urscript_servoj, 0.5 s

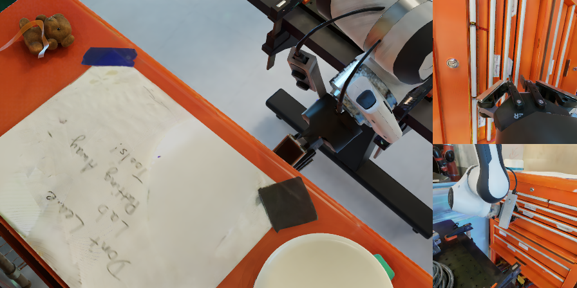R joints 23 41 -6 -130 -156 124 81, 610 96 119, 92 -9 -39, -40 -11 -91, 27. Camera 871 305 874, -31 -35 -88, -75 67 0
servoj([0.3930, 0.7091, -0.1039, -2.2747, -2.7156, 2.1691, 1.4092])
rq_move(176)

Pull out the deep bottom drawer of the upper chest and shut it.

servoj([0.3803, 0.7491, -0.1102, -2.2359, -2.7680, 2.1820, 1.5407])
